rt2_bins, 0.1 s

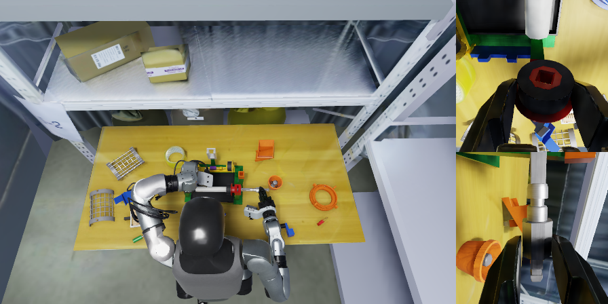R 259 -195 123, 95 17 -28, 27 9 96, 22. L 269 103 140, 0 15 -99, -100 4 1, 44. Camera -82 -38 1116, 46 -2 -89, 0 -100 2

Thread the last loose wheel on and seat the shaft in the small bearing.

0 128 128 128 128 128 128 255 128 128 128 128 128 128 255
